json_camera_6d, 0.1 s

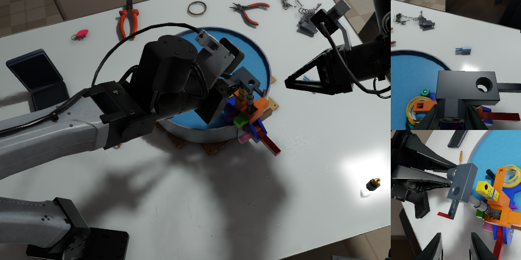R 172 -86 606, -86 19 48, 41 -32 86, 24. L 63 -87 645, 71 -26 66, 62 68 -40, 22. Camera 737, -7 -47 -88
{"right": {"position": [0.172, -0.086, 0.606], "rotation": [-0.311, -0.930, -0.194, 0.408, -0.315, 0.857], "gripper": 0.024}, "left": {"position": [0.063, -0.087, 0.645], "rotation": [0.346, -0.689, -0.637, 0.618, 0.678, -0.397], "gripper": 0.022}}

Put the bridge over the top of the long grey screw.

{"right": {"position": [0.172, -0.086, 0.606], "rotation": [-0.310, -0.930, -0.195, 0.406, -0.315, 0.858], "gripper": 0.025}, "left": {"position": [0.062, -0.088, 0.649], "rotation": [0.352, -0.689, -0.634, 0.612, 0.682, -0.401], "gripper": 0.009}}
